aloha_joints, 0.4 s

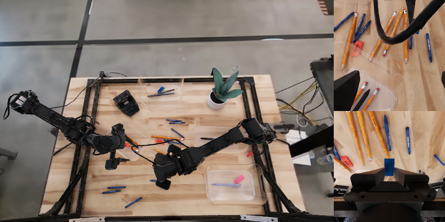R joints 22 128 103 -41 16 39, -152 44 87, 11 47 -88, -94 33 6, 18. L joints -28 59 43 -34 -15 -19, -94 185 177, -6 -68 -73, -100 5 3, 79. Camera -307 7 1033, 42 1 -91, -1 -100 -2
[-0.480, 1.038, 0.745, -0.585, -0.260, -0.337, 0.99, 0.376, 2.234, 1.792, -0.720, 0.273, 0.686, 0.23]

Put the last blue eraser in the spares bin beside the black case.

[-0.480, 1.038, 0.745, -0.585, -0.260, -0.337, 1.00, 0.003, 2.196, 2.068, -0.851, 0.241, 0.576, 0.00]
